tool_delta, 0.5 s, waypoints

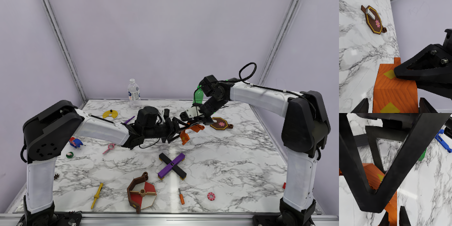R 99 502 524, -56 82 5, -39 -31 87, 7. L 65 509 497, 89 29 34, 36 -92 -16, 63. Camera 659, 1 64 77, 100 -1 0

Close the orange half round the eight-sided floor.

R500500499500500500493 L502503497500501500501
